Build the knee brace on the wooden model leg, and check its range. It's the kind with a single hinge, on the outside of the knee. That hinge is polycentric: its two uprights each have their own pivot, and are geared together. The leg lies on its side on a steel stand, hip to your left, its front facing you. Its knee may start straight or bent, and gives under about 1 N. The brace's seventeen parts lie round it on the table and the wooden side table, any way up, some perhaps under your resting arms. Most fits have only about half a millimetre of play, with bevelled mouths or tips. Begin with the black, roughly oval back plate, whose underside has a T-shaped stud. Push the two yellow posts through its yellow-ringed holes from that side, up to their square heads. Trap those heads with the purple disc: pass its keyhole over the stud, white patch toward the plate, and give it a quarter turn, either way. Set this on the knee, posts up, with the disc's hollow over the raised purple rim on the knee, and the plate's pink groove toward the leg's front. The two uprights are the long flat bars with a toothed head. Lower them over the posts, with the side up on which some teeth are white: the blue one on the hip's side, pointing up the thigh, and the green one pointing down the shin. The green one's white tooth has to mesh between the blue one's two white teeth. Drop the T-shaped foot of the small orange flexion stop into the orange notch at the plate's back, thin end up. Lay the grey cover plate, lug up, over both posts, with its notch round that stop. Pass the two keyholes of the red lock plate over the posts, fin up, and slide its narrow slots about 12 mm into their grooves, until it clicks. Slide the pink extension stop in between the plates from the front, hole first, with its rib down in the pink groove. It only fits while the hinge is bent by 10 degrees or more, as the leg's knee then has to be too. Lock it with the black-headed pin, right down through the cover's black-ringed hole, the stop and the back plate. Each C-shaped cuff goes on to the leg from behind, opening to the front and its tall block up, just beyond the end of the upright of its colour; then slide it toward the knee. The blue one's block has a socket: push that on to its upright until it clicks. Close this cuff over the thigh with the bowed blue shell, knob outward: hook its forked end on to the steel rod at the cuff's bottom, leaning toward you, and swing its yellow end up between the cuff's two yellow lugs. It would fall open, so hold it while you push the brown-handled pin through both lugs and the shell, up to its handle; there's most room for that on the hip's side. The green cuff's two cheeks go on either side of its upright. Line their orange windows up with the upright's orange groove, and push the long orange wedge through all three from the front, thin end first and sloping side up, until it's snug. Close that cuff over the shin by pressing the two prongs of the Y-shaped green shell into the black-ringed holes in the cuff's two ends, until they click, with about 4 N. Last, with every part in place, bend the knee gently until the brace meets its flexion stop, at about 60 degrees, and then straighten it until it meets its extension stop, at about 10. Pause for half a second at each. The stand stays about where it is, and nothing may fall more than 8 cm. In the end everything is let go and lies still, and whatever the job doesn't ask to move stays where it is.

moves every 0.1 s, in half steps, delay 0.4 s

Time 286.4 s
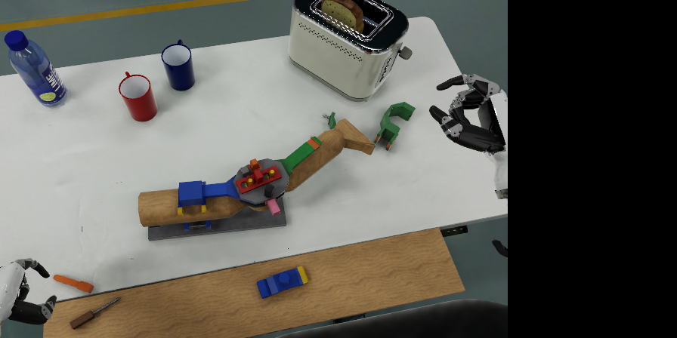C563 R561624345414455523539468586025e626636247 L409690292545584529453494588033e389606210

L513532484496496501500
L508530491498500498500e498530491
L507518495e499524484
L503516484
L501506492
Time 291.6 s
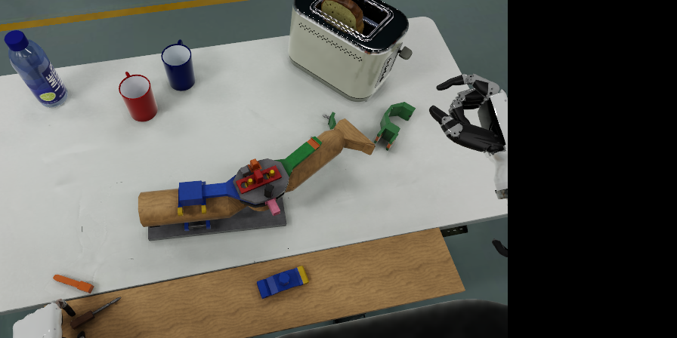C563 R561625345414455523539468586025e626636247 L413716284533590529445493583033e416656182

L500500500500500500491
hold
hold
hold
hold
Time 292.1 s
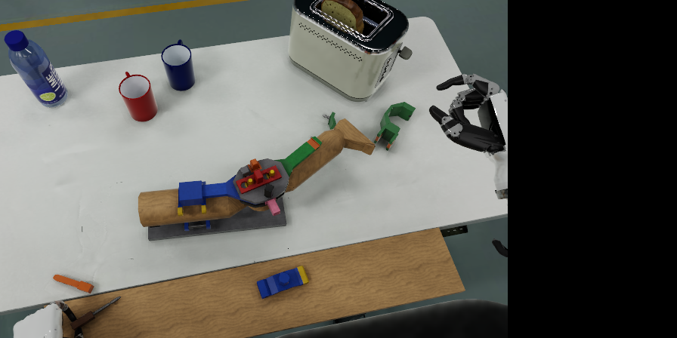C563 R561625345414455523539468586025e626636247 L414717284533590529445494583012e417657182

hold
L497468506502502500491
L496436511502504500491
L506428544507516505491
L516436574513526507491e484522540
L519438591517528507491e486532554
L515438590517524507491
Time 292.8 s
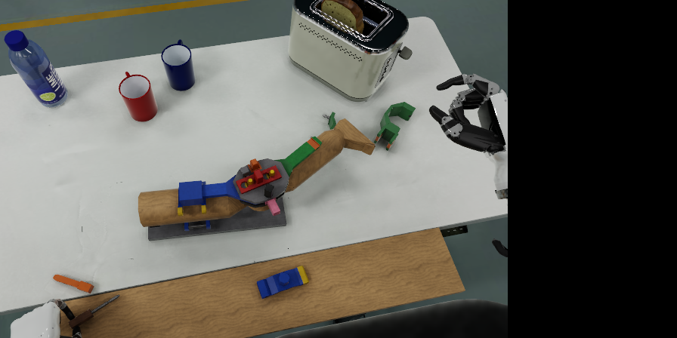C563 R561625345414455523539468586025e626636247 L413710285533590529446493584012e416657184

L518438589515526507491
L518440589515528507491
L517440591515528507491
L517438591515526507491
L519456561509516506491
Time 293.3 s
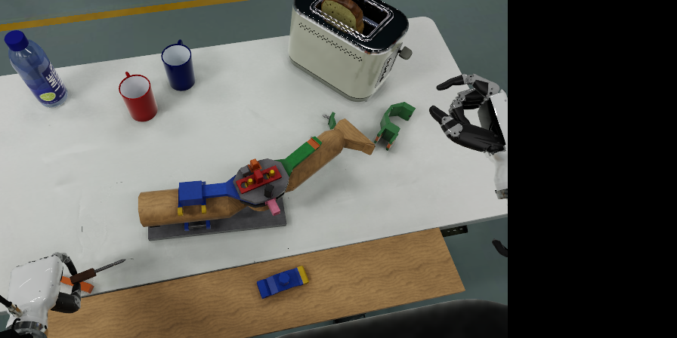C563 R561625345414455523539468586025e626636247 L418695305535588531468480593012e409659195

L517478528506506503491
L518492514
L516494511502504500491
L515492509
L513494509
